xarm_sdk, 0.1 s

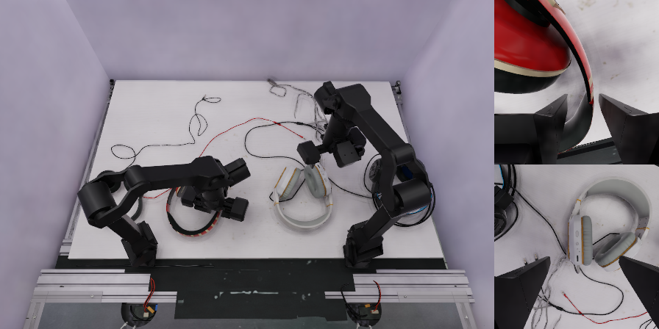R 239 -216 157, -10 2 -99, -37 93 6, 86. L 122 101 41, -3 -2 -100, -29 -96 3, 38. Camera -244 22 959, 50 -1 -86, 0 -100 1
right.set_servo_cartesian([238.9, -215.6, 157.1, 176.7, -4.8, -158.1])
right.set_gripper_position(850)
left.set_servo_cartesian([121.8, 101.4, 40.9, 178.5, 1.4, -16.8])
left.set_gripper_position(375)

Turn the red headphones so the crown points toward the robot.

right.set_servo_cartesian([238.9, -215.8, 157.1, 176.7, -4.8, -158.1])
left.set_servo_cartesian([122.7, 101.3, 53.0, 178.4, 1.4, -16.8])
